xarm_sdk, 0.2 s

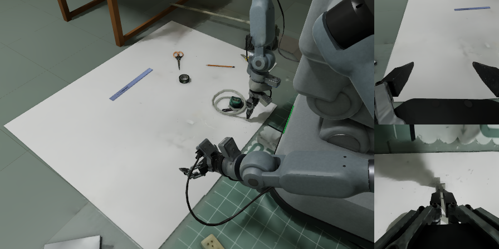R 212 -126 26, 0 23 -97, 19 96 22, 6. L 299 342 228, 77 -20 -60, -25 -97 0, 101. Camera 56 864 1064, 29 -59 -75, -90 -44 0
right.set_servo_cartesian([211.6, -126.3, 25.6, 167.2, -2.5, 169.3])
right.set_gripper_position(52)
left.set_servo_cartesian([298.7, 342.2, 227.8, -179.6, -53.1, -15.0])
left.set_gripper_position(850)

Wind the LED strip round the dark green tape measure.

right.set_servo_cartesian([200.7, -146.5, 26.0, 168.3, -0.6, 178.5])
right.set_gripper_position(0)
